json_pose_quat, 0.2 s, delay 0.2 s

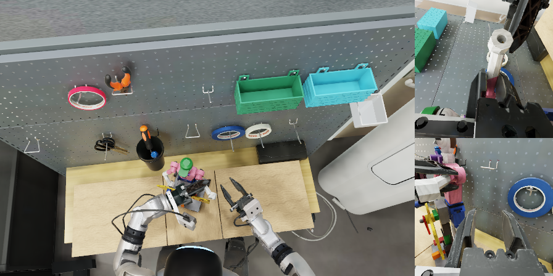R 306 -62 262, 74 66 9, 67 -75 -2, 33. L 296 4 296, 53 -85 -2, 0 2 -100, 15. Camera 75 -10 1257, 36 2 -93, 8 -100 1
{"right": {"position": [0.306, -0.062, 0.262], "rotation": [0.270, -0.632, -0.233, -0.688], "gripper": 0.033}, "left": {"position": [0.296, 0.004, 0.296], "rotation": [0.196, -0.195, 0.688, -0.672], "gripper": 0.015}}

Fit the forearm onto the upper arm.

{"left": {"position": [0.297, 0.006, 0.287], "rotation": [0.251, -0.138, 0.778, -0.559], "gripper": 0.000}}
